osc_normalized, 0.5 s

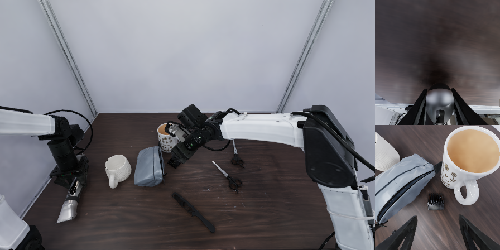R 348 32 88, 31 46 -83, 82 -57 0, 72. L 237 413 25, -26 -7 -96, 26 -96 0, 38. Camera -87 6 578, 78 0 -63, 0 -100 0

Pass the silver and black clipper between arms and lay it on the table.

[0.053, 0.132, -0.299, 0.027, -0.010, 0.070, -0.63, -0.003, 0.003, 0.013, 0.013, -0.001, -0.001, -0.50]
